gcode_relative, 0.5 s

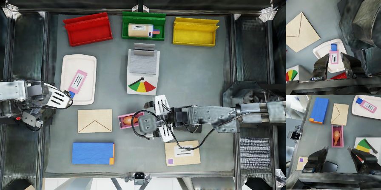R -56 -28 108, -11 57 -81, 98 20 1, 65. L 38 310 65, 2 0 -100, 41 91 1, 40. Camera -10 -1 705, 7 -2 -100, 0 -100 2

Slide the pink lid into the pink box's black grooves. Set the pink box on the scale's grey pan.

T1 G91 G1 X-3.8 Y21.2 Z-27.9 A0.0 B0.0 C0.0 S65.7
T2 G91 G1 X0.4 Y-0.5 Z-34.0 A-0.1 B-0.2 C-0.1 S38.5
